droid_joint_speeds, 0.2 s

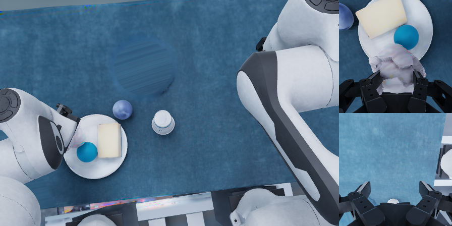R joints 0 -40 1 -154 -1 112 46, 323 -246 300, -4 -2 -100, -100 -1 4, 85. L joints 19 -22 -14 -171 -11 150 89, 312 291 122, 1 0 -100, -87 49 0, 51. Camera 125 10 994, 22 -3 -97, -15 -99 0

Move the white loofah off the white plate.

[0.00, 0.00, 0.00, 0.00, 0.00, 0.00, 0.00, 0.00, 0.03, 0.06, -0.02, 0.05, 0.02, 0.00, -0.04, 0.87]
